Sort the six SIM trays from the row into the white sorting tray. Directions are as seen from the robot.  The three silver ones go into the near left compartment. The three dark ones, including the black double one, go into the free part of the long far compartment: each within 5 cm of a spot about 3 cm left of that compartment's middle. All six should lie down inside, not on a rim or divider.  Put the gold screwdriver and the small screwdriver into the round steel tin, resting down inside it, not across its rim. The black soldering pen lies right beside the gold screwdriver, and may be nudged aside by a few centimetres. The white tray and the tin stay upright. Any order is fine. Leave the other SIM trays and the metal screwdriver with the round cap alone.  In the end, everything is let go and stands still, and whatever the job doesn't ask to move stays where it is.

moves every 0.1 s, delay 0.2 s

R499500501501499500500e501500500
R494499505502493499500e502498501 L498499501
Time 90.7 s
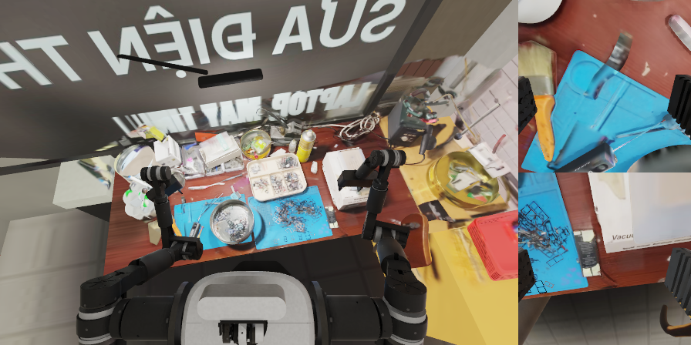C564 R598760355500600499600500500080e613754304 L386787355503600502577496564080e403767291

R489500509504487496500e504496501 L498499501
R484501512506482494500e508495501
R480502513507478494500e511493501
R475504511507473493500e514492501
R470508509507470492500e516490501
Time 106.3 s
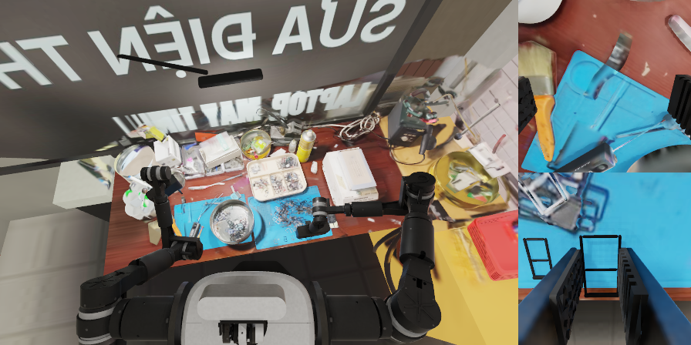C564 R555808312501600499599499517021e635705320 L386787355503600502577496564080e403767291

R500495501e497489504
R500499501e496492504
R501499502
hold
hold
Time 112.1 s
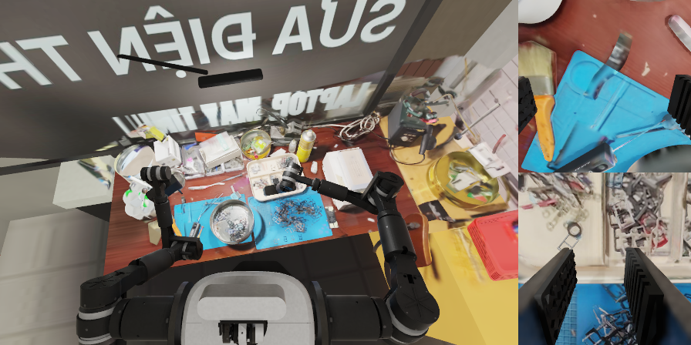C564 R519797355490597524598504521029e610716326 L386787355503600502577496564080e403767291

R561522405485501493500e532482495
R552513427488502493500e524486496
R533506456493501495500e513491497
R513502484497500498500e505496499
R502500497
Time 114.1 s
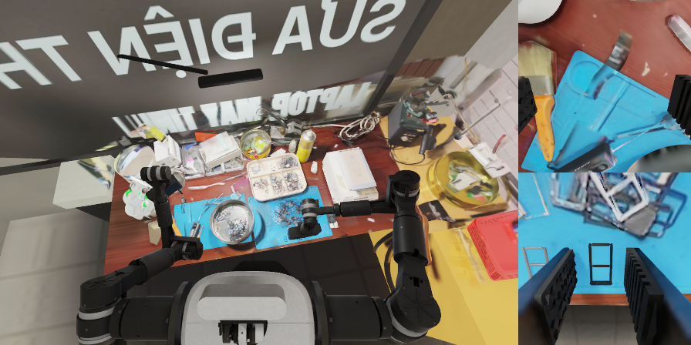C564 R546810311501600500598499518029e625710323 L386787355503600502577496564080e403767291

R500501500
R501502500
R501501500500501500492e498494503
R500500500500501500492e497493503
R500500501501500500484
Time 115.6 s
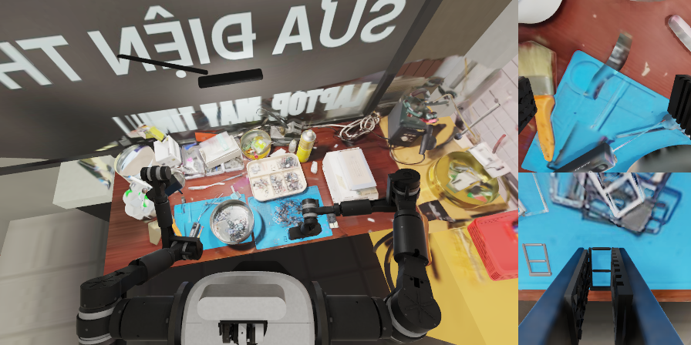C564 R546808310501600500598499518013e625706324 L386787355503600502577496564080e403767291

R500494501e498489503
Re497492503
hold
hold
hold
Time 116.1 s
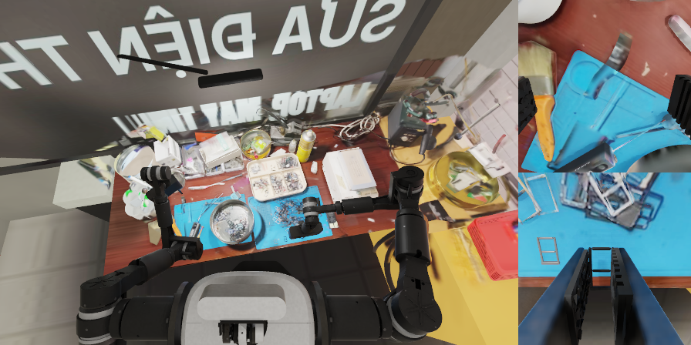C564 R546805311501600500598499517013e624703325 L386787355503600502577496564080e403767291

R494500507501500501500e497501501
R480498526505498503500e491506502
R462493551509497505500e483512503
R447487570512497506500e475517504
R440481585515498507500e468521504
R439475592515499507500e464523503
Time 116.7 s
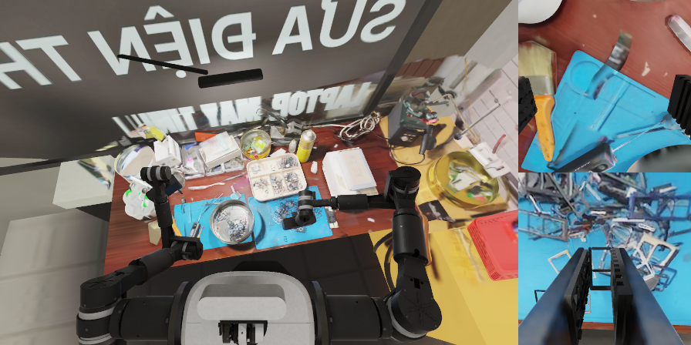C564 R532802331495599513598502521013e618707326 L386787355503600502577496564080e403767291

R446471593513500505500e460525502
R457471590511503503500e458525500
R471477581508504502500e457524498
R483486566504504501500e460522496
R493496551500505499500e461519495
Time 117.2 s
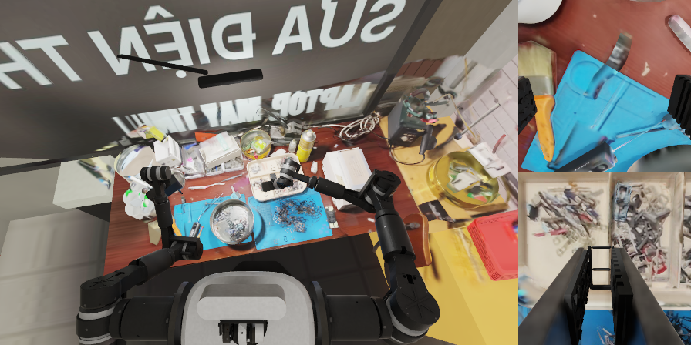C564 R509788381489592537597502522013e599719327 L386787355503600502577496564080e403767291

R500505536497505498500e464516494
R503511523495504498500e470512494
R502512511495502499500e478508495
R501509504496501499500e487505497
R499503501e494502499
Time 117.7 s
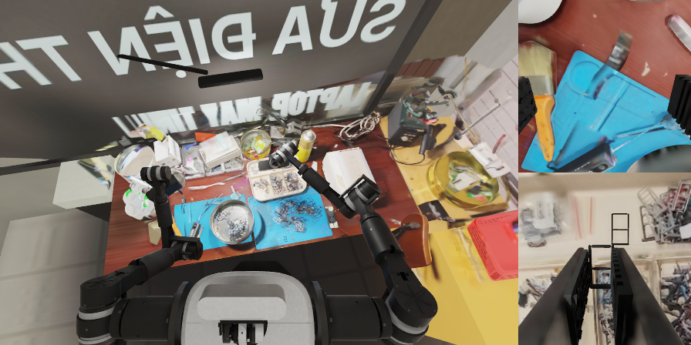C564 R510790399496594534599499515013e584727324 L386787355503600502577496564080e403767291

R498500500
hold
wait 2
R496509507502500501500e495506497
R492532519504501502500e481516490
R491552519503500501500e471523484
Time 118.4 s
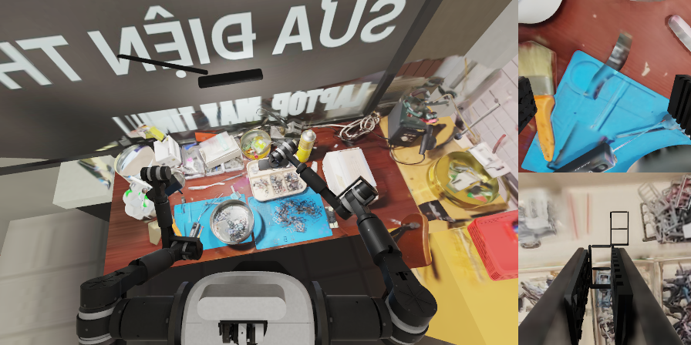C564 R510792401496594533599498515013e579729323 L386787355503600502577496564080e403767291

R493548507501500500500e475519485
R495524498e489509493
R497506497
hold
hold
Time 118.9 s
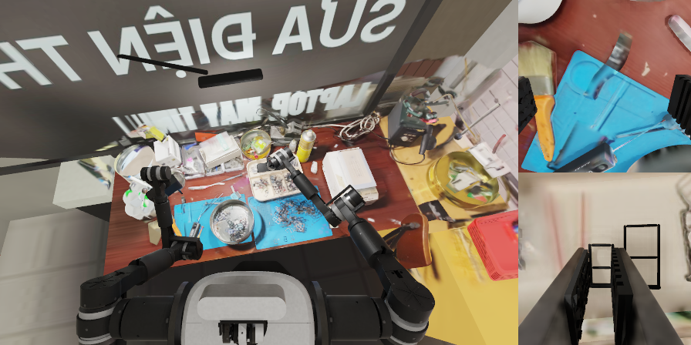C564 R507809406496593536599499515013e571735318 L386787355503600502577496564080e403767291

hold
R500500500500500500514
R500499500500500500514
R500499500500500500505
hold
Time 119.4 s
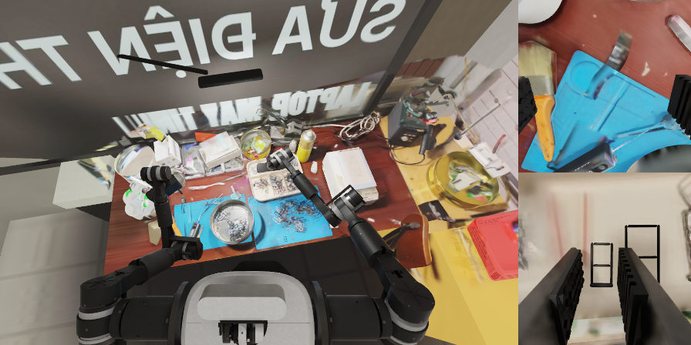C564 R507809406496593536599499515026e572735319 L386787355503600502577496564080e403767291

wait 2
R501482496e510494505
R505454481496500500500e527481514
R508450477495499499500e528477516
R509474492e516487508
R504494501
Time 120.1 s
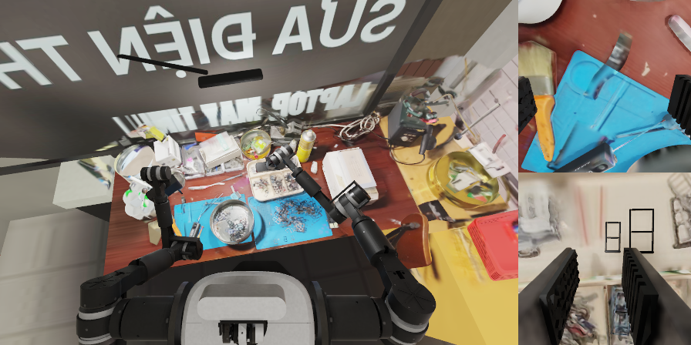C564 R507794399495595531599500516026e576731321 L386787355503600502577496564080e403767291

hold
hold
hold
R498498498e502499501
R494493492502500501500e509497502
R490489482504499503500e519494504
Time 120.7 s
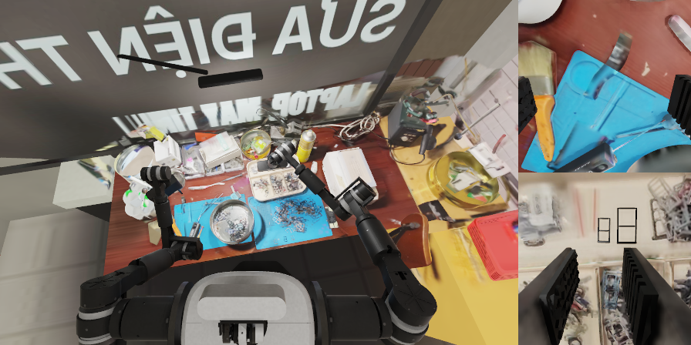C564 R508793399496595531599499516026e582728323 L386787355503600502577496564080e403767291

R489491467503497504500e528491505
R493498448501496503500e533488506
R501508429498496502500e537484505
R515519411493496500500e540482504
R533527398489496497500e540480503
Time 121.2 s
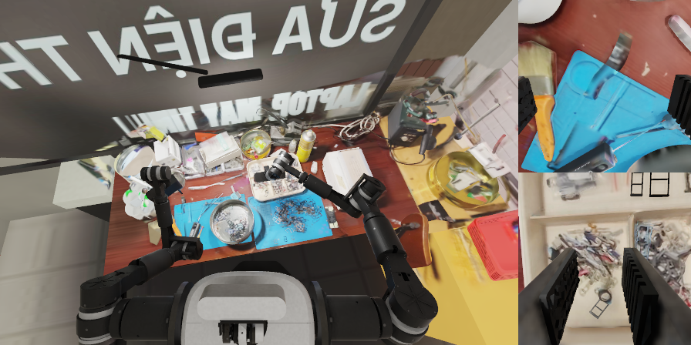C564 R503792375487594532598507518026e594723325 L386787355503600502577496564080e403767291

R549529392486497494500e539479501
R561527396485499492500e536480500
R561520408485501492500e530482499
R554513428488501492500e523486498
R534505459494501495500e513492499
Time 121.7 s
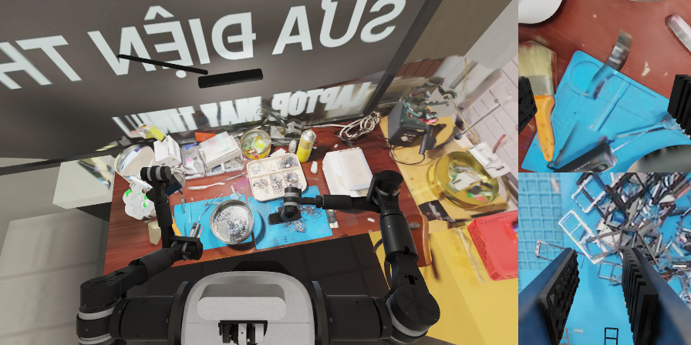C564 R527805320496600506598503518026e611715326 L386787355503600502577496564080e403767291

R513502486e505497500
R503500498
hold
hold
hold
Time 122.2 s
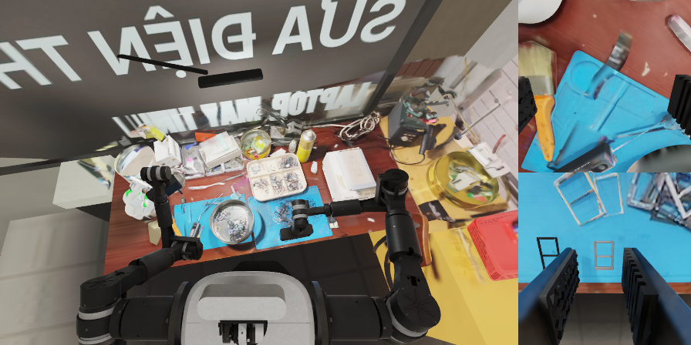C564 R536806309501600500599499517026e616712326 L386787355503600502577496564080e403767291

R500504500e500502499
R501511500e500506498
R501512499e500507498
R501506499e500504499
hold
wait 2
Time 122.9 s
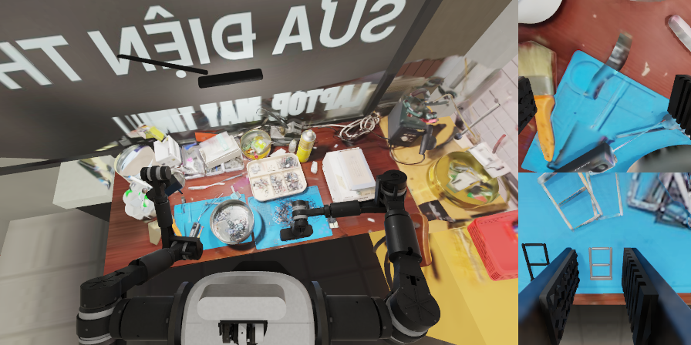C564 R536810309501600500599499517026e617713325 L386787355503600502577496564080e403767291

hold
R500502499
R500503500
R500502500
R500502500
hold
R500501500
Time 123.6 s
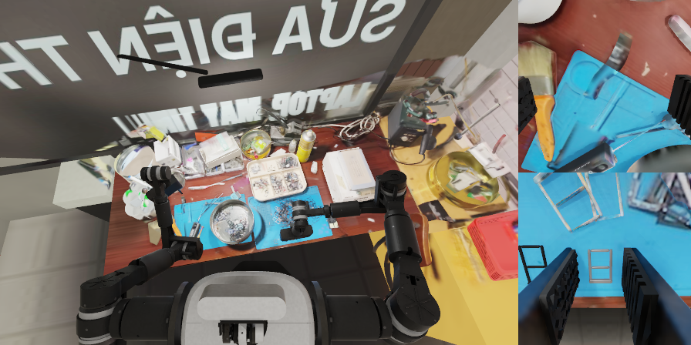C564 R536811309501600500599499517026e617713325 L386787355503600502577496564080e403767291

R500501500500500500492e497495503
R500500499500500500492e497494503
R501500500500499499486
R500500498500499499489
hold
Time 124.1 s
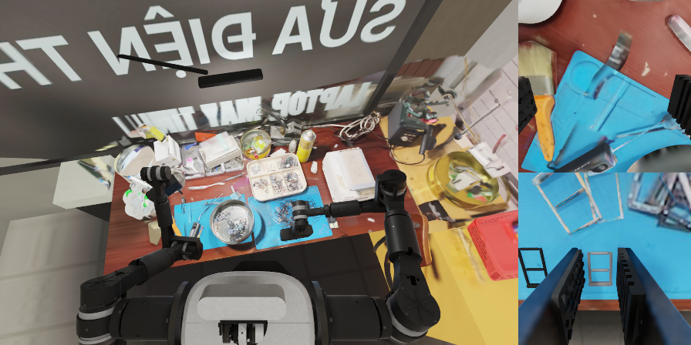C564 R536811309500600500599500517013e616713326 L386787355503600502577496564080e403767291

hold
hold
R500495500500500500506
R500488500
R500486501
R500486501
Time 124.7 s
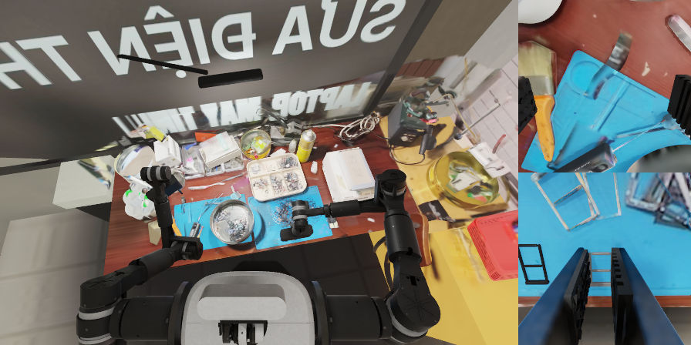C564 R536809309501600500598499517013e616711326 L386787355503600502577496564080e403767291

R499488501
R499494501e499490503
Re499493502
hold
hold
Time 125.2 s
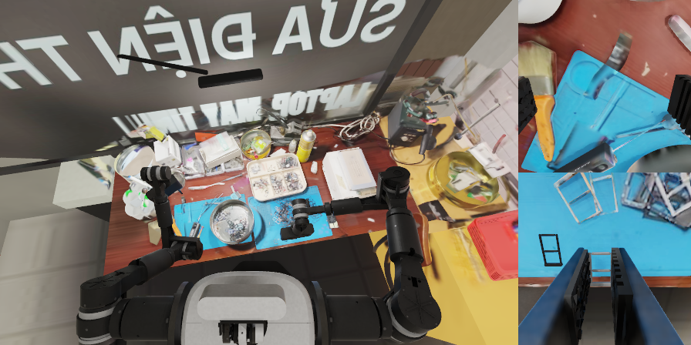C564 R537804309501600500599499517013e616708327 L386787355503600502577496564080e403767291

hold
R495499507501499501500e498501500
R480496525504498502500e490507501
R462492548507498502500e478514502
R447486564509498503500e468519502
R441480572509499503500e460522501
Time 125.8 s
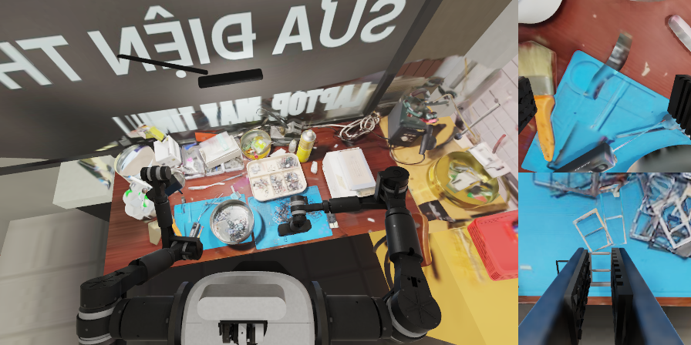C564 R529803320500600506598499520013e611710327 L386787355503600502577496564080e403767291

R443476572506500502500e455523499
R452478565e453523496
R461482554498502501500e452523493
R472489539494503499500e453520491
R479495524491502499500e457516491
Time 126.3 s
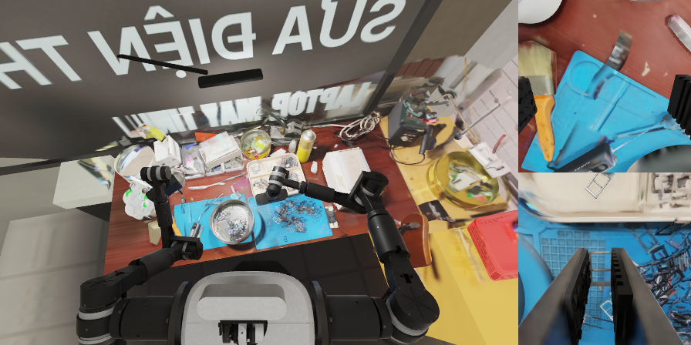C564 R504792358499599516598498521013e590721326 L386787355503600502577496564080e403767291

R485500510490501500500e464513491
R490504502490501500500e473509492
R493504498494501500500e483505495
R496501498e493502498
hold
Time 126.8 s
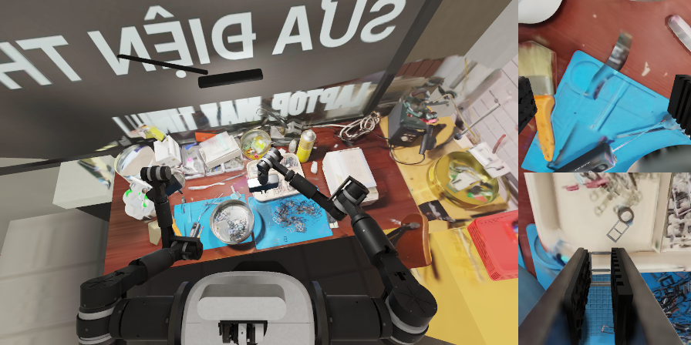C564 R499792364501600501598498520013e574728323 L386787355503600502577496564080e403767291

hold
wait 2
R497518502500498500500e495507495
R494551504500495500500e486521486
R495558500499495500500e484524483
R498531496e492513490
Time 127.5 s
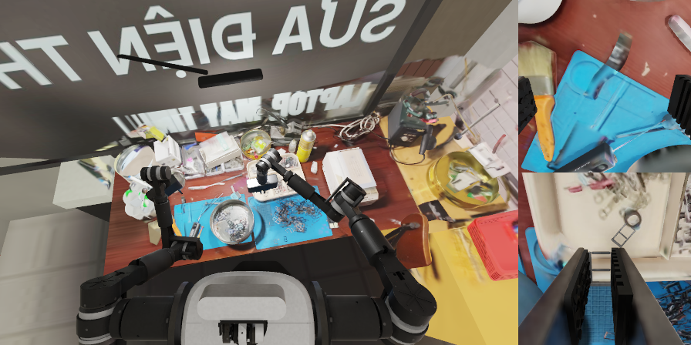C564 R497801366501600502597498524013e571730321 L386787355503600502577496564080e403767291

R499508496
hold
hold
hold
R500499500500500500514
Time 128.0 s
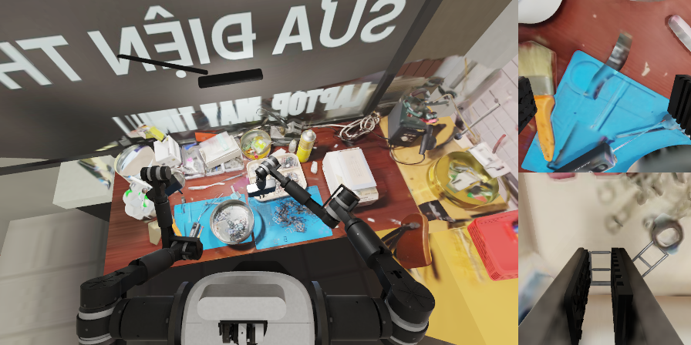C564 R497810365501600500597499525013e568735317 L386787355503600502577496564080e403767291

R500499500500500500514
R500499500500500500505
hold
hold
hold
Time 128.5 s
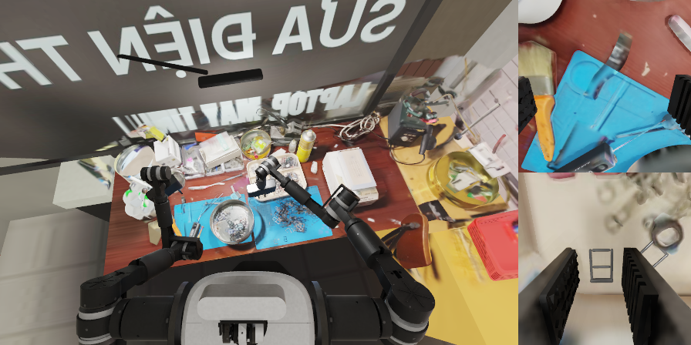C564 R497810365501600500597499525026e568733318 L386787355503600502577496564080e403767291

R499484501e502491506
R500455501500501500500e508474516
R501449502e510471517
R501473504e505484509
R501494503
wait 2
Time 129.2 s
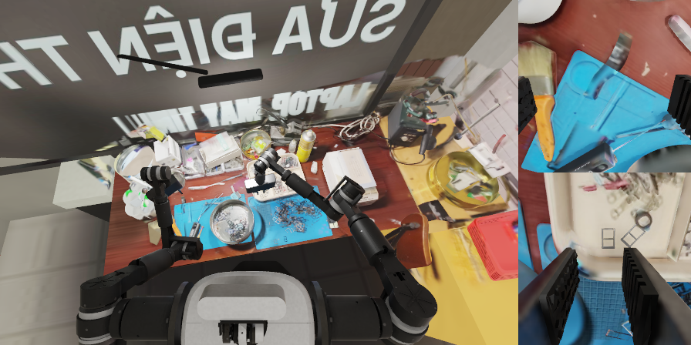C564 R496794365501600500597499525026e571726323 L386787355503600502577496564080e403767291

hold
R501500500501501500500e502499501
R503499498503502500500e509499502
R505499493506502500500e518499503
R508501485507502501500e528498505
R512505473507501502500e535497505
R519510460505500501500e540496505
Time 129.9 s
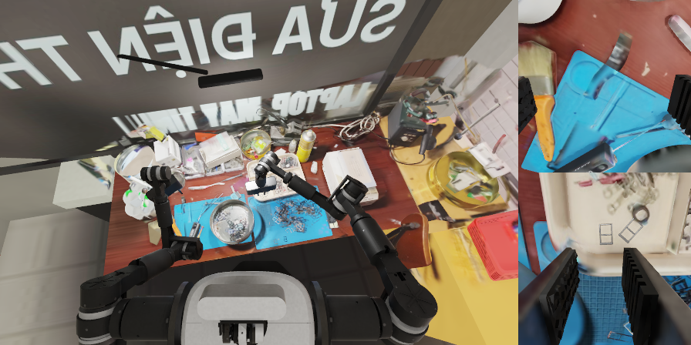C564 R497794361500600507598499521026e578726324 L386787355503600502577496564080e403767291

R527515446e542494504
R535519435499500500500e543492503
R542521427496500499500e543491501
R547519427494500498500e539491500
R545515433494501498500e533491499
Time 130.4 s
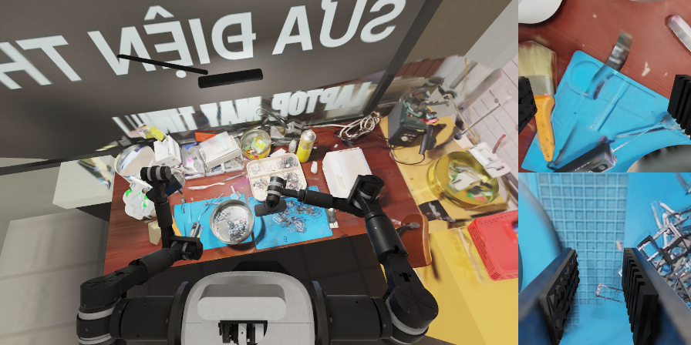C564 R511802330498600508598500520026e597723325 L386787355503600502577496564080e403767291

R538510446494501498500e525493498
R525505468496500498500e515496499
R511502488e506498500
R503501497
hold
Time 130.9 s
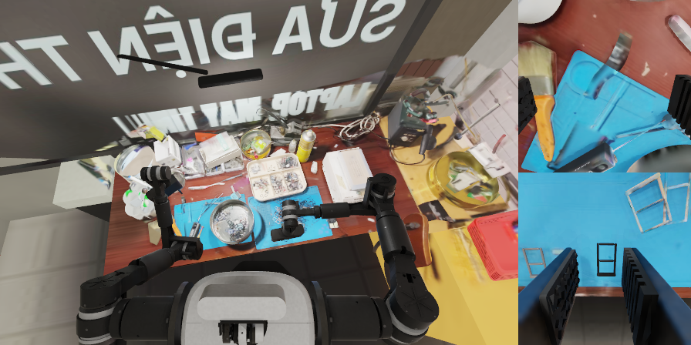C564 R526806308501600500598499519026e608720325 L386787355503600502577496564080e403767291

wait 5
R501504499e501502499
R502510498500501500500e501506497
R502511498e501507497
R501506498e501504498
R500502499
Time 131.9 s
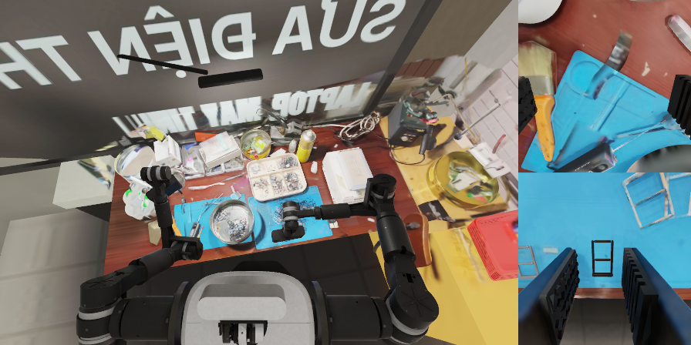C564 R527809307501600500598499518026e609721324 L386787355503600502577496564080e403767291

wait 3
R501502500
R500504500
R500503500
R500502500
hold
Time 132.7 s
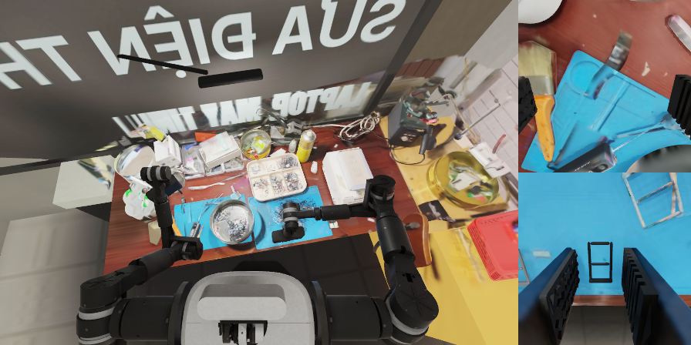C564 R527811307501600500599499517026e609723324 L386787355503600502577496564080e403767291

R500501499
R500501499500500500492
R500500500500501500492e499496502
R500500500500500500487e499496502
R500500501500500500489
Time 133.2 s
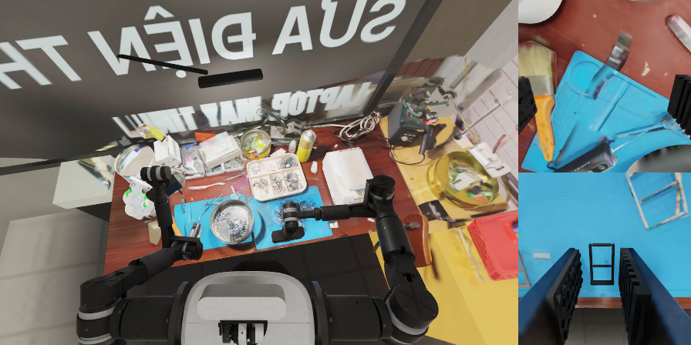C564 R527811307500600500599500517020e609723324 L386787355503600502577496564080e403767291

R500500500500500500494
hold
hold
hold
R500495500500500500506
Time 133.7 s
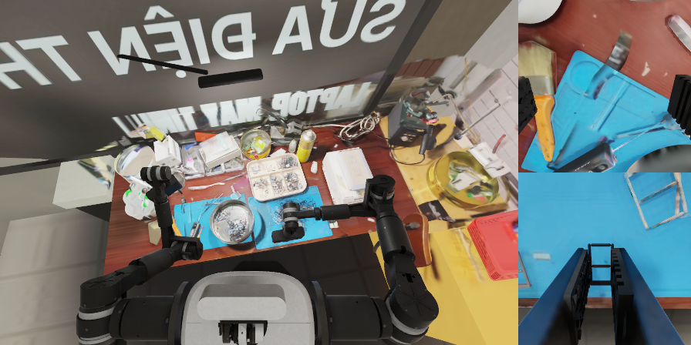C564 R526811307500600500599500517013e609721324 L386787355503600502577496564080e403767291

R501489500
R500486501
R499485501
R499488500
R500495501e499491504
Re499493503
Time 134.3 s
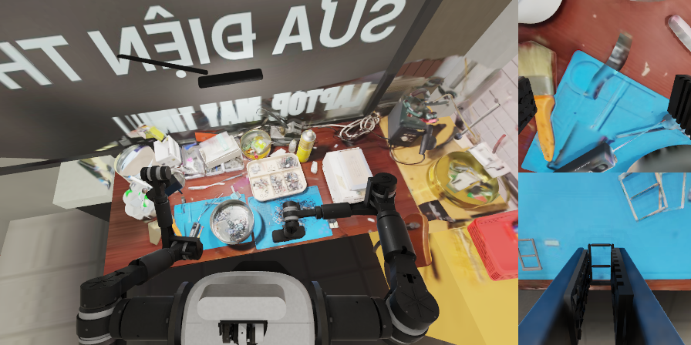C564 R527805307501600500598499517013e609719325 L386787355503600502577496564080e403767291

hold
hold
hold
R495499506501500501500e497500501
R481496524504499503500e492503500
R465491547508499505500e486507500
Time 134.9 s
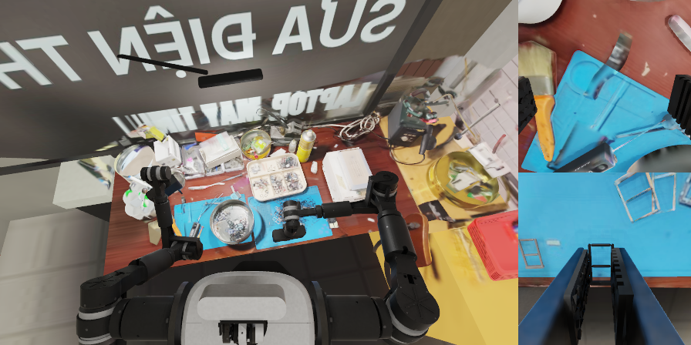C564 R527805308501600500599499517013e608718326 L386787355503600502577496564080e403767291

R453485567511500507500e480509500
R449480581512500508500e475511499
R451475591513500507500e471513499
R459472594512502505500e468513498
R472474591510503503500e467512497
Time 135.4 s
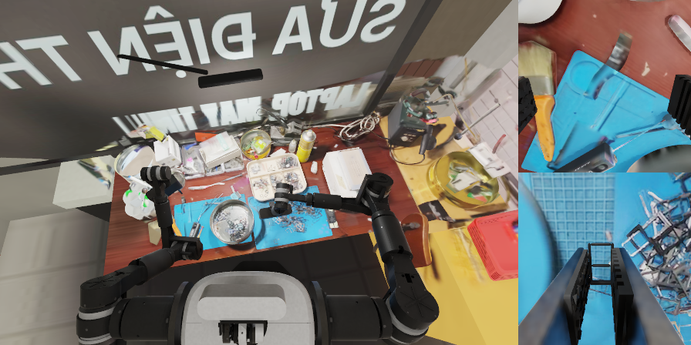C564 R505796347489597522598506520013e598722326 L386787355503600502577496564080e403767291

R485479584508504501500e467512496
R497487573505504499500e468511495
R505497557501503498500e470509495
R510504542499503497500e474507495
R511508528497502497500e477505496
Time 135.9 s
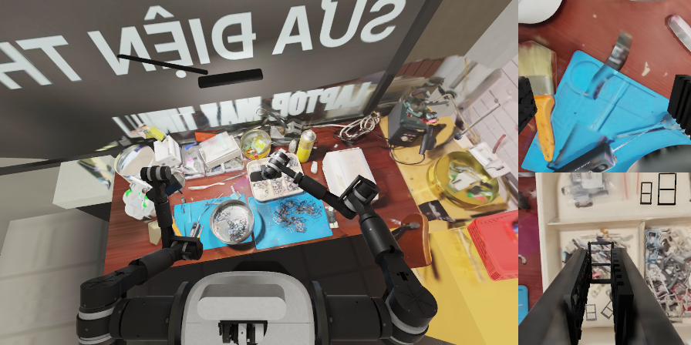C564 R500788389492593535599502517013e583727324 L386787355503600502577496564080e403767291

R507509516496501498500e483503496
R504507508e490502498
R500502502e496501499
hold
hold
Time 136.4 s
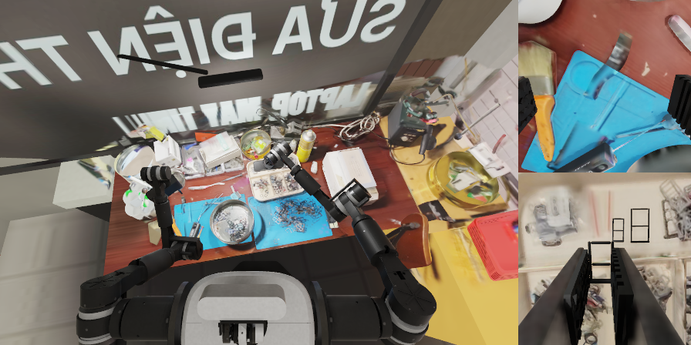C564 R504791398496595532599499515013e574730322 L386787355503600502577496564080e403767291

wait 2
R498509508501500500500e493503497
R494532523504500501500e479510491
R492552524504500501500e470515485
R495549510e474513487
R496524498e488506493
